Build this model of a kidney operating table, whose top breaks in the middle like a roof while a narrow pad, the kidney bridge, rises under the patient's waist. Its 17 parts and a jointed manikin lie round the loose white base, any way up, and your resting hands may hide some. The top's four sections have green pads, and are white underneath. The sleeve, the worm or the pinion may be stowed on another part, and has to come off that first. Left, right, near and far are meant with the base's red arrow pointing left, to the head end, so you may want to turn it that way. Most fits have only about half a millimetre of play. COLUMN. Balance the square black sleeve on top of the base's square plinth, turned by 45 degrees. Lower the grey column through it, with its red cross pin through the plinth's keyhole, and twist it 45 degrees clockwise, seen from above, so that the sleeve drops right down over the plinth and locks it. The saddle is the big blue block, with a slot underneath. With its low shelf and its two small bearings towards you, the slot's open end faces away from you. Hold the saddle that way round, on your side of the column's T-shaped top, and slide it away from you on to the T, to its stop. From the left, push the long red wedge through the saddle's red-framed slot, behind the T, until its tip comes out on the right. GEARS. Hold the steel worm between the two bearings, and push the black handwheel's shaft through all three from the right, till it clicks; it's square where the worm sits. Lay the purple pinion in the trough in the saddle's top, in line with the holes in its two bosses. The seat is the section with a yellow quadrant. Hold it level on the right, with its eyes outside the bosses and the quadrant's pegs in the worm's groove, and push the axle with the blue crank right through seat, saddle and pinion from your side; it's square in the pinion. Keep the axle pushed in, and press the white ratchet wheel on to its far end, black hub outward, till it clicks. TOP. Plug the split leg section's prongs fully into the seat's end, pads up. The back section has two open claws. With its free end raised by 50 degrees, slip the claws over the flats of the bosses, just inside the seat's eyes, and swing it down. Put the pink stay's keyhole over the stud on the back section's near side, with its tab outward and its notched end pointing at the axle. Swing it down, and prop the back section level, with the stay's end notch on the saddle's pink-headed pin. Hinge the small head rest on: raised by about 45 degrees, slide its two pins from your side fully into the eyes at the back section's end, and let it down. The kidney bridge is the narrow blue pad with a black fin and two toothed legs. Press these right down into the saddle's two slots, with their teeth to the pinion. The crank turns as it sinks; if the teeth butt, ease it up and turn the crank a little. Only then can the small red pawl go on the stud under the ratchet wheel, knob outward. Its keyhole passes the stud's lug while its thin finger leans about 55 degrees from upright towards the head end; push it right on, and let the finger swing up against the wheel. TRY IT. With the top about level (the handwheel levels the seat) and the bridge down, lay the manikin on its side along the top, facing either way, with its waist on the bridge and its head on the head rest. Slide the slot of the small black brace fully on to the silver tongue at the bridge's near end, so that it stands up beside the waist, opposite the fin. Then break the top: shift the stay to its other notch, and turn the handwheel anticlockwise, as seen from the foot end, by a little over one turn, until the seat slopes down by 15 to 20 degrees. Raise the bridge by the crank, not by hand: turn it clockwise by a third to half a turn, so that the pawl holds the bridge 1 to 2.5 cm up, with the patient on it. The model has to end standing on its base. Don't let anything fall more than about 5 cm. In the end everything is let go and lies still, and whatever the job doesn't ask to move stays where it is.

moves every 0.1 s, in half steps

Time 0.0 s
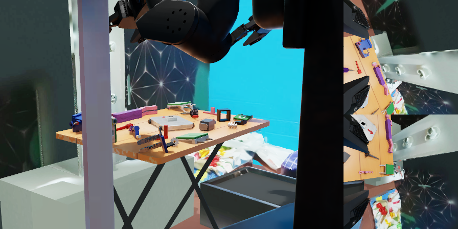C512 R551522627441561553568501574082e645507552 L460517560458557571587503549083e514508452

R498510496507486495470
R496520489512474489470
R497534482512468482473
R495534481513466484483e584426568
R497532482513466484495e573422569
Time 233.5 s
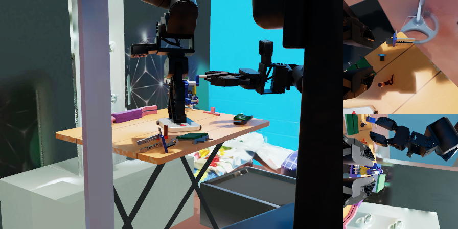C512 R526543594404496471472486595024e640493598 L504567537501595470483530594044e455461516

L501506496
hold
hold
L499502504
L499502504
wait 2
L494520498502496494490
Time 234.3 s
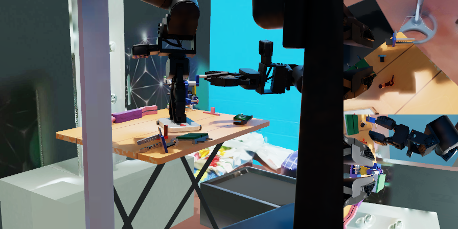C512 R526543594404496471472486595024e640493598 L505568537501596470485529594043e455461516

L489536494502494488490
L487528487499494492492
L492524491499496494500
L493528492501496493500e496498489
L493526489499496494500e496496492
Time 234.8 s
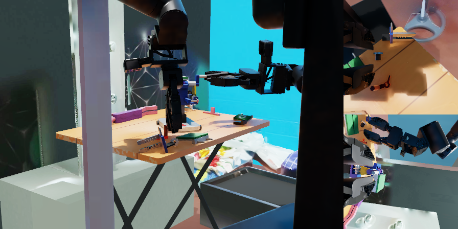C512 R526543594404496471472486595024e640493598 L503575536510595471484530594035e453462510

L493518489
L497516495
L501516493500498497500
L501512496
L499512494
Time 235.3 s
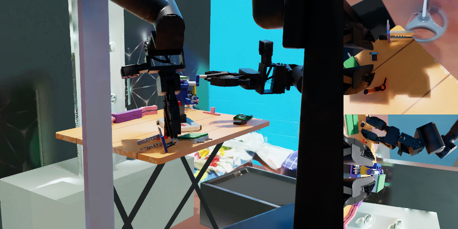C512 R526543594404496471472486595024e640493598 L503578535511595472483530594035e453463510

L499514494
L501514493e504502508
L502512494e504500511
L501506496499500502465
L498502499499500502465
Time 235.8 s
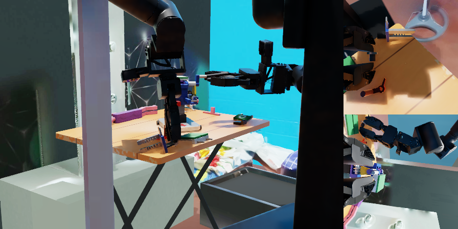C512 R526543594404496471472486595024e640493598 L503581534511595472483530594024e454463511

L500500497498500499474
L500500497498500499479
L498502496500498500479
L497502497499498502479
hold
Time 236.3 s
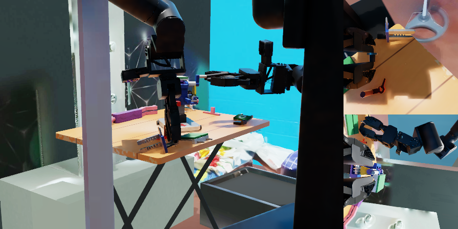C512 R526543594404496471472486595024e640493598 L503581534511595471483530594022e454463511

hold
hold
hold
L498474499
L498448499
L493440512501490498490
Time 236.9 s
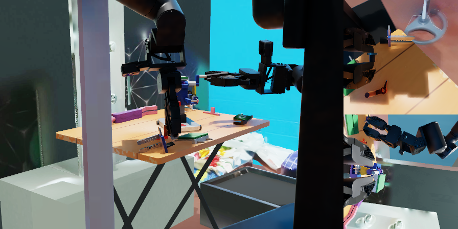C512 R526543594404496471472486595024e640493598 L503575533512595471482531593022e452461509

L486448524501480496490
L479458532501470493490
L477462535501466493490
L474472536501462493490
L476478530501462493490
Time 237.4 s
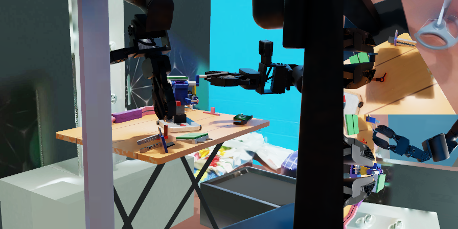C512 R526543594404496471472486595024e640493598 L498566540523594474462533587022e449457502

L477488525501462496490
L480492525501462496490
L482494522500462497490
L481498521500462497490
L485500519500462497490
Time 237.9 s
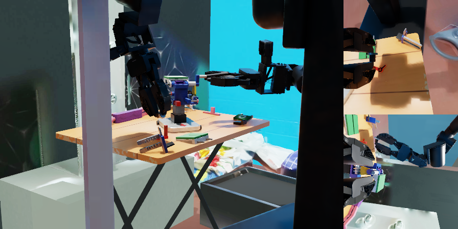C512 R526543594404496471472486595024e640493598 L493564546534593485435534567022e448460495

L483502517500462497490
L486500517498462499490
L485502516500462500490
L487502516498462499490
L487502513497462500490e500506490
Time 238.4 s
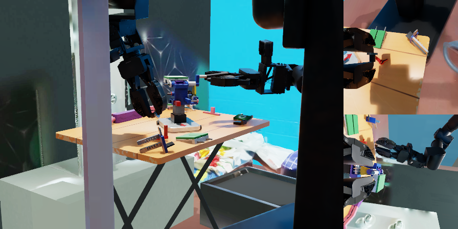C512 R526543594404496471472486595024e640493598 L489565550537593495418535545022e449465491

L489502517497462500490e502506494
L488504518497462500490
L489508517496462502490
L493510515494464501490
L495514516494464501490
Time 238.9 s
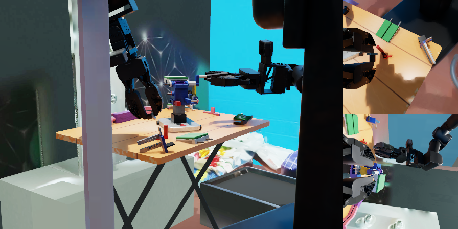C512 R526543594404496471472486595024e640493598 L486567554534594505406533511022e450468489

L497518520494464501490
L501522518494466501490
L502522517494470501490
L503518513496476499490
L501510508498488499490
